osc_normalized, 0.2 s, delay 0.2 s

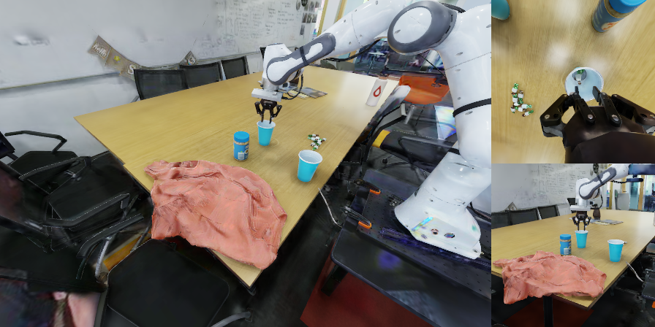R 708 -120 135, 0 -1 -100, 96 27 0, 40. Camera 257 697 565, 45 -65 -61, -80 -60 4

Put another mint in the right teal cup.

[-0.160, -0.079, -0.005, 0.001, 0.006, -0.069, 0.10]
